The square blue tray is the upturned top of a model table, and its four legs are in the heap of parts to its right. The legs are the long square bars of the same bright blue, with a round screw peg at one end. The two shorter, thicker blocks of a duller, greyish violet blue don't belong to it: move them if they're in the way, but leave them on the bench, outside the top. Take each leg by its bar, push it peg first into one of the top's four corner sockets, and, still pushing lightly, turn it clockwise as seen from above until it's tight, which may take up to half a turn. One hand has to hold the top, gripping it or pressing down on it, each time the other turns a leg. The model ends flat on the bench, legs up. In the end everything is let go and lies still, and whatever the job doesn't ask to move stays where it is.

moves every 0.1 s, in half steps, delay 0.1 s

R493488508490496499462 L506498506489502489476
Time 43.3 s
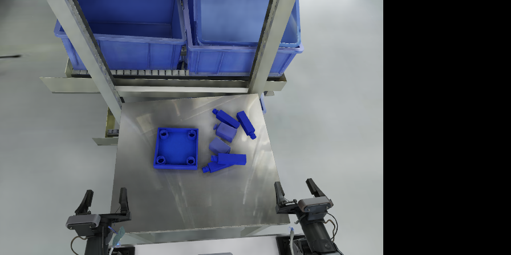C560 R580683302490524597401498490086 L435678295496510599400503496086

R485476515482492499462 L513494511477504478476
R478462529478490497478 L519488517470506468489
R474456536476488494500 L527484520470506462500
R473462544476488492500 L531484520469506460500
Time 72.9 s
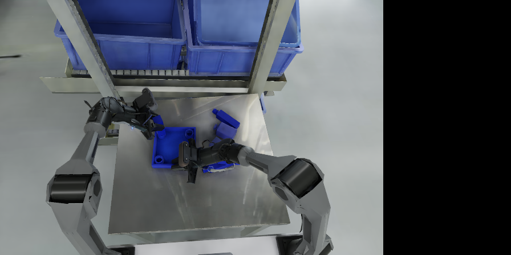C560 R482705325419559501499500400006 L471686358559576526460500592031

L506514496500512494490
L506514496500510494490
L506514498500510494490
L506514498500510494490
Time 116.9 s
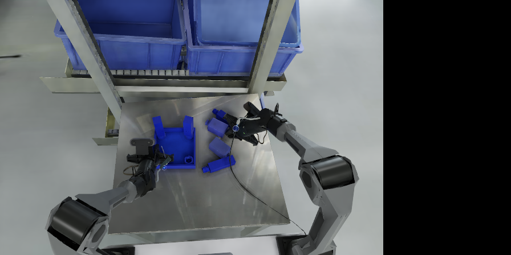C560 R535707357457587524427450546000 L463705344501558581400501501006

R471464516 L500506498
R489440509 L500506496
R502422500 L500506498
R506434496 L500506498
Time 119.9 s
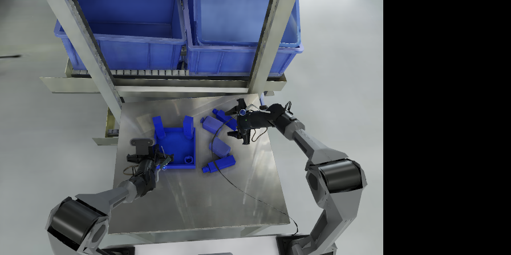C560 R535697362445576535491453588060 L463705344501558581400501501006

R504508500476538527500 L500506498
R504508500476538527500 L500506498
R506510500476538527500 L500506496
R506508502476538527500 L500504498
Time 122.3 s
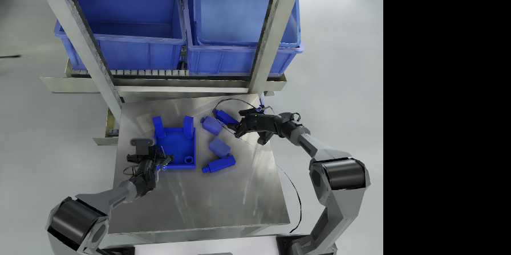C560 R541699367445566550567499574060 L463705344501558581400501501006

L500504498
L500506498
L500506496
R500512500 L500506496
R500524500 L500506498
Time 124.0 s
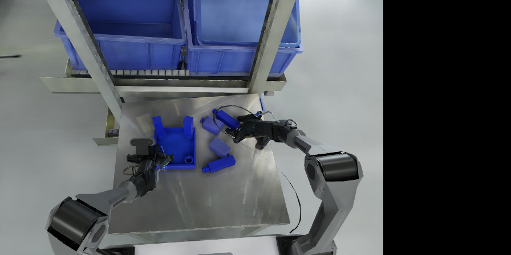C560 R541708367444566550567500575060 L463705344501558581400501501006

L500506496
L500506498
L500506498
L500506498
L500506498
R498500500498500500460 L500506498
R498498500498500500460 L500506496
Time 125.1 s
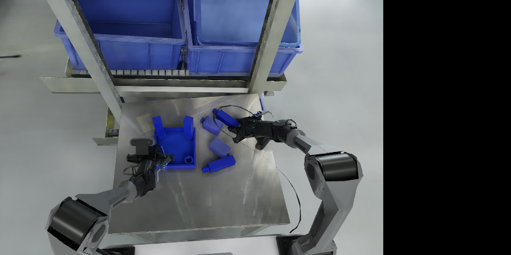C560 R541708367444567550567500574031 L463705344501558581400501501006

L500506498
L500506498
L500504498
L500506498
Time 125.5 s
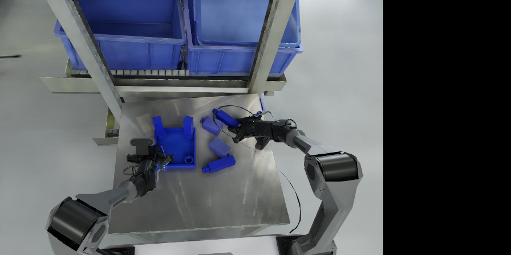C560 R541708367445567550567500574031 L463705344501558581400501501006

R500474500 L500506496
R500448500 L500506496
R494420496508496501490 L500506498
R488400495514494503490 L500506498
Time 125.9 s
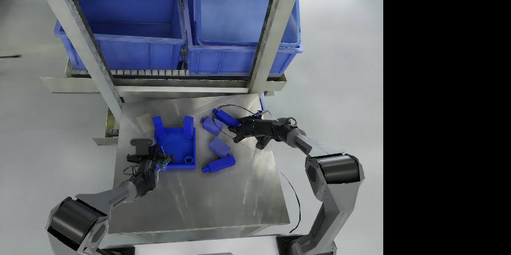C560 R541705366446568549567499574031 L463705344501558581400501501006

R473390482522484499490 L500506496
R464388474528480498490 L500506496
R462394471532474494490 L500506498
R462406469535472492490 L500506498
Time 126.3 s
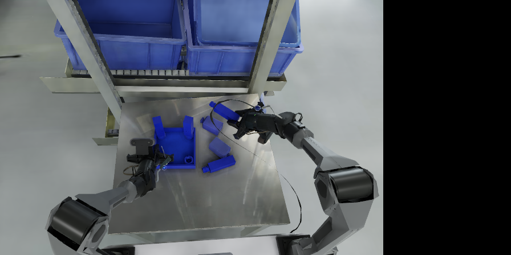C560 R537688364442563552560489579031 L463705344501558581400501501006

R468422472535470488490 L500506496
R470430474535470486490 L500506496
R473440476535470484490 L500506498
R473444480535470484490 L500506498
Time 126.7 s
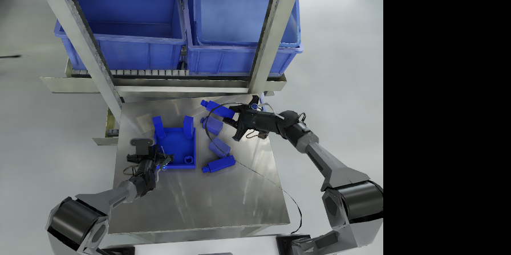C560 R531676358437557552544471585031 L463705344501558581400501501006

R475448484535470484490 L500506498
R475450486537470484490 L500506496
R477452486537470484490 L500506496
R477454488537470482490 L500506498
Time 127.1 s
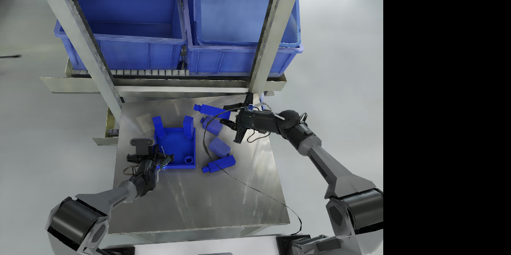C560 R527669354432554549524452585031 L463705344501558581400501501006

R479458491537472482490 L500506498
R479462491537472482490 L500506498
R481464491537472482490 L500506498
R480466493537472482490 L500504498
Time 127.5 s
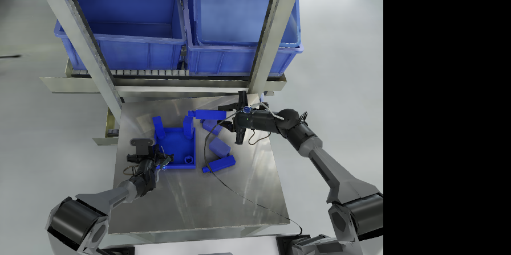C560 R523665351429553546502436577031 L463705344501558581400501501006

R480468493537472484490 L500506496
R480470495537472484490 L500506498
R480472495537472484490 L500504498
R480472495537472484490 L500506496
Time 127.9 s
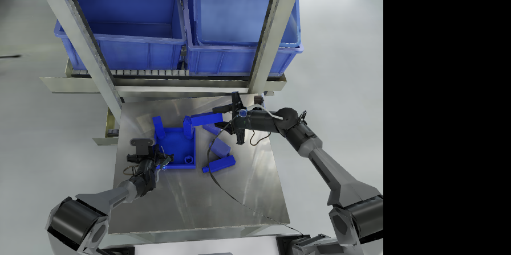C560 R519662348426553541481425563031 L463705344501558581400501501006

R480474495537472484490 L500506496
R482476497537472484490 L500506498
R482478497537472484490 L500506498
R482480497537472484490 L500504498
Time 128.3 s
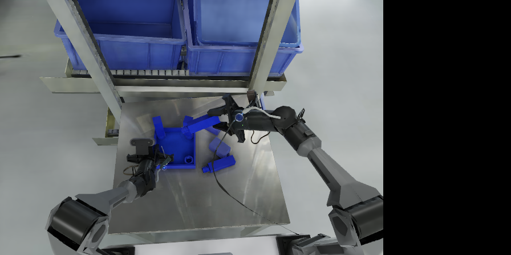C560 R516660345424554537463418543031 L463705344501558581400501501006

R480482499535470486490 L500506496
R480484499535470486490 L500506496
R480488501535470486490 L500506498
R480496503535472486490 L500506498
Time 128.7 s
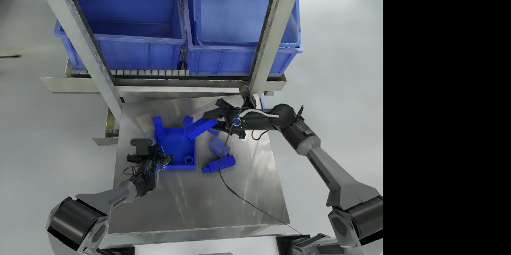C560 R514657342423555531448417519031 L463705344501558581400501501006

R480498503533472486490 L500504498
R480498503533472488490 L500506496
R480498503533470488490 L500506496
R480500503533470488490 L500506498
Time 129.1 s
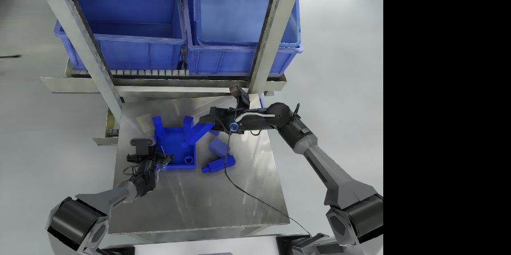C560 R511657340423558526439421493031 L463705344501558581400501501006

R478500505533470490490 L500506498
R478502505533470490490 L500506498
R478502505533470490490 L500506496
R478502503533470490490 L500506496
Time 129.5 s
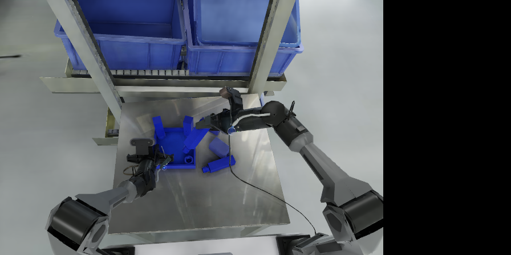C560 R508658338423561520436430467031 L463705344501558581400501501006

R478504503533468492490 L500506498
R478504503533468492490 L500506498
R478504503530468494490 L500506498
R478504503530468494490 L500506496
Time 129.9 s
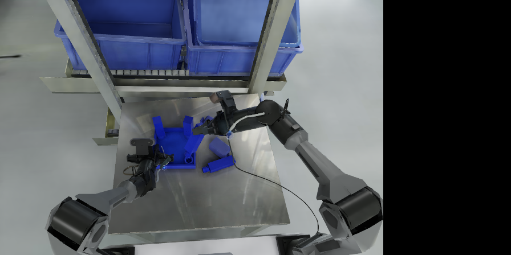C560 R506660336424564515441443443031 L463705344501558581400501501006

R478506503530468494490 L500506498
R478508503530468494490 L500506498
R476508502530466494490 L500506496
R476508502530466496490 L500506496
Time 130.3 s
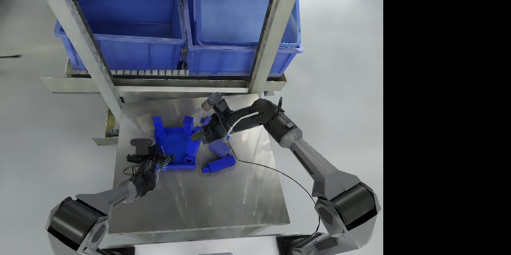C560 R503662334426567509452457423031 L463705344501558581400501501006

R476508500528466496490 L500506498
R476508500528466496490 L500506498
R476510500528464498490 L500504498
R476510500526464498490 L500506496
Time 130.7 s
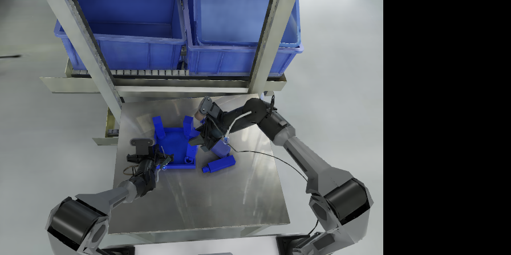C560 R501664332429570504469473409031 L463705344501558581400501501006

R476512500526464498490 L500506496
R476512498526464498490 L500506498
R476512496526464500490 L500506498
R476514496524464500490 L500506498
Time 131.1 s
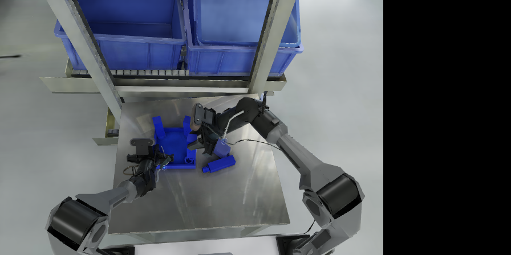C560 R499667330433574498490488401031 L463705344501558581400501501006

R478518501520470501490 L500506496
R480520503514478503490 L500506496
R484516505510486505490 L500506498
R486514505504494506490 L500506498
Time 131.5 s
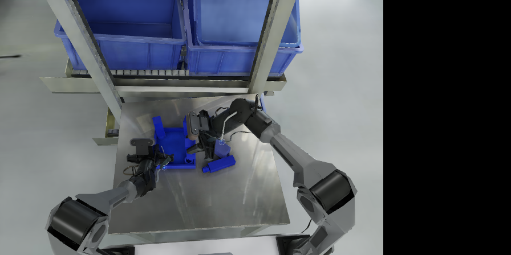C560 R497671329436576494508499400031 L463705344501558581400501501006

R486512505501500508490 L500506496
R488516507499502508490 L500506496
R486518507499504508490 L500506498
R485516509497506508490 L500506498
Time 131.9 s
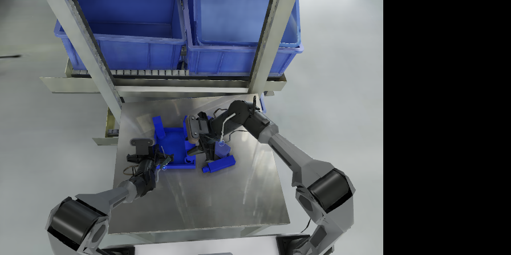C560 R497673328436577493512501401031 L463705344501558581400501501006

R485514509497506508490 L500506498
R485506509497506508490 L500506496
R486502507497506508490 L500506498
R486500507497506510490 L500504498
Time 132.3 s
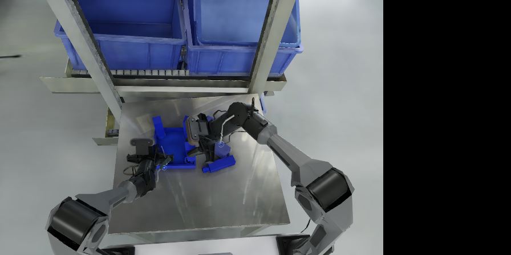C560 R497675328437577493512501401031 L463705344501558581400501501006

R488500507497506510490 L500506498
R488498507497506508490 L500506498
R488496507497506508490 L500506498
R490498507498506506490 L500506498
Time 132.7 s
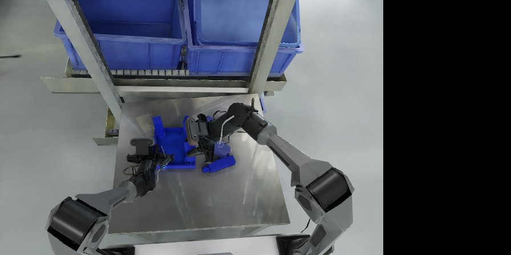C560 R496676328436576493512501401031 L463705344501558581400501501006

R494498506498504504490 L500506496
L500506496
L500506498
L500506498
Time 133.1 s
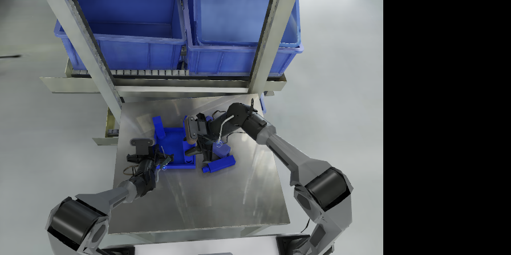C560 R495675329434575494510501401031 L463705344501558581400501501006

L500506496
R504504502 L500506498
R506508504 L500506498
R506516502 L500506496
R504522502 L500504498
R502524502 L500506498
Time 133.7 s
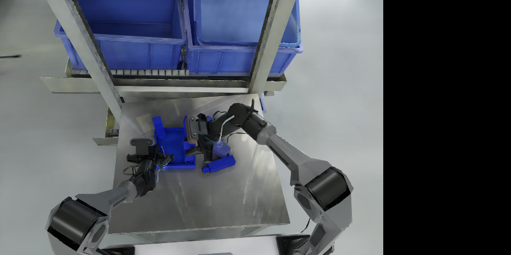C560 R496677329434575494509500400031 L463705344501558581400501501006

R500522502 L500506498
R500518502 L500506498
R500520500 L500506496
R500520500 L500506496
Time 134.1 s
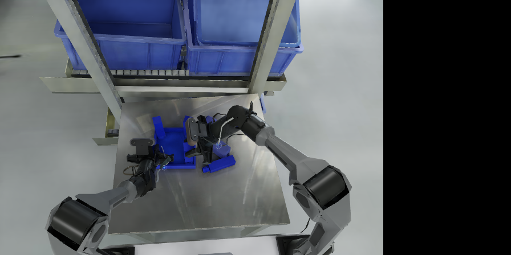C560 R495680330433574494509500400031 L463705344501558581400501501006

R500522502 L500506498
R500518502 L500504498
R500516500 L500506498
R500516502 L500506498
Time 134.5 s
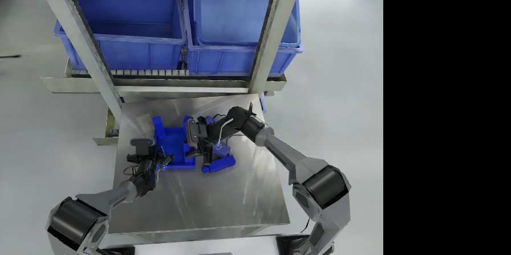C560 R495681330433574494509500400031 L463705344501558581400501501006

R500516502 L500504498
R500514502 L500506498
R500514502 L500506498
R500514502 L500506496
R500512502 L500504496
R500510502 L500506498
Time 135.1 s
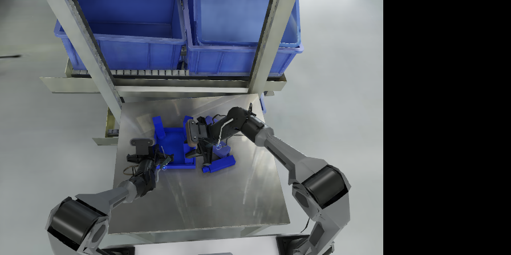C560 R495682330433574494510500400031 L463705344501558581400501501006

R500504500 L500506498
L500504498
L500506498
R502514500 L500498500500502500495
R502522498 L500494504504500500495
R504524498 L500492504
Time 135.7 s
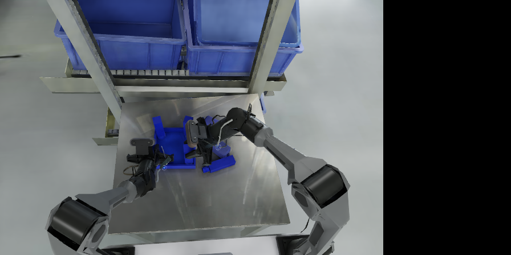C560 R495682330433574494510501400031 L463705344501558581400501501006

R504530498 L500492504
R506534498 L500492504
R506534498 L500494504
R506534498498514494490 L500494504
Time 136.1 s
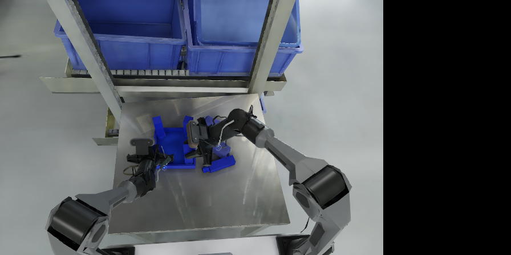C560 R495682330431572495509501400031 L463705344501558581400501501006

R506534498498530494490 L500492504
R508534503498542494490 L500492504
R508534503497546492490 L500492504
R508534501497548492490 L500494504
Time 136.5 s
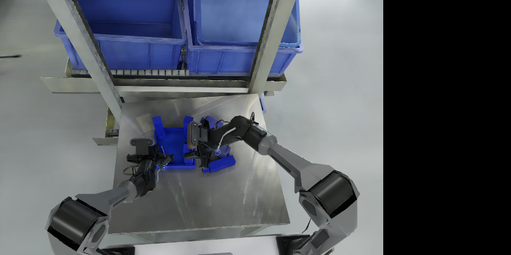C560 R495682330430572507492501400031 L463705344501558581400501501006

R510534501497548492490 L500492504
R510534501496548494490 L500492504
R510532501496548494490 L500494504
R510532501496546494490 L500494504
